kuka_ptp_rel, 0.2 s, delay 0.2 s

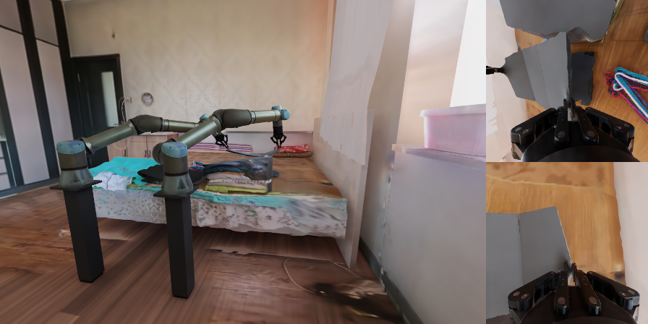R joints 50 -27 22 -97 -88 -219, 793 -784 257, 17 -10 -98, -1 -99 10, 12. L joints 47 -22 28 -131 -103 -58, 790 -342 250, 25 -55 -80, -10 80 -59, 11. Camera -887 -803 438, 97 18 -18, 19 -98 0

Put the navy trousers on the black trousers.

R: PTP_REL {A1 0.21, A2 1.29, A3 -0.98, A4 -0.51, A5 -0.26, A6 0.26}
R: GRIP(0.1)
L: PTP_REL {A1 0.19, A2 1.29, A3 -1.01, A4 -0.44, A5 -0.32, A6 0.13}
L: GRIP(0.0)
